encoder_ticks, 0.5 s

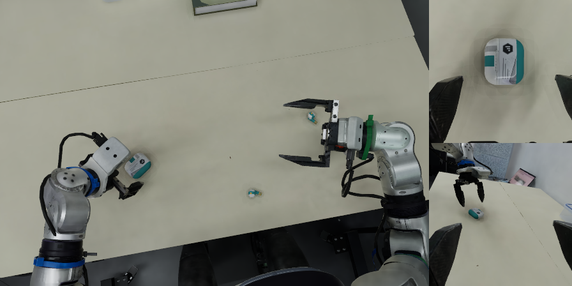R joints -18 -40 -10 -8 33 6 72, 280 -109 194, 31 95 -6, 92 -29 25, 81. L joints -36 61 -21 3 -15 45 -64, 308 210 51, 26 -43 -86, -84 -55 2, 81. Camera 132 39 763, 26 -3 -96, -21 -98 -2
1848,1591,1934,1955,2425,2119,2865,81,1642,2747,1805,2085,1882,2561,1321,81

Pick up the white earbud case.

1847,1590,1929,1952,2431,2112,2864,81,1642,2747,1805,2086,1882,2561,1321,81
